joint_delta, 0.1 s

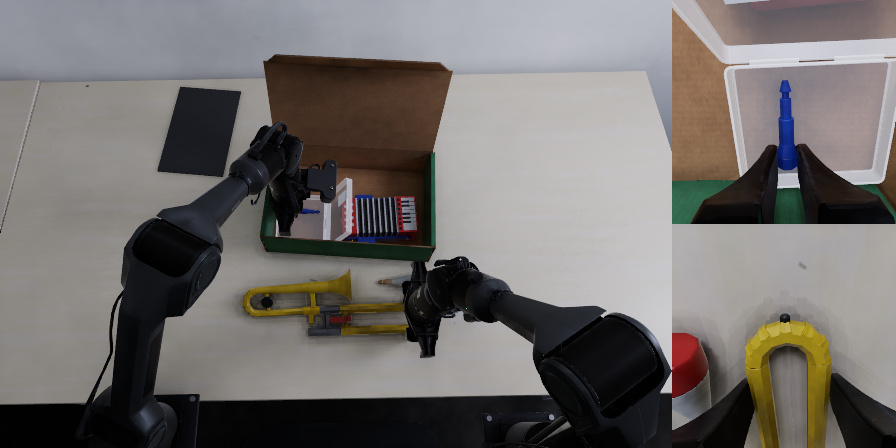R joints 35 103 -42 16 31 108, 209 -121 15, -1 15 -99, -100 -8 0, 55. L joints -24 133 -99 -2 63 66, 408 113 31, -1 -1 -100, -100 -2 1, 14. Camera 9 -2 911, 39 3 -92, 5 -100 -1

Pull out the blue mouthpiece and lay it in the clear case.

R500500500500500500459 L499508495507493496494
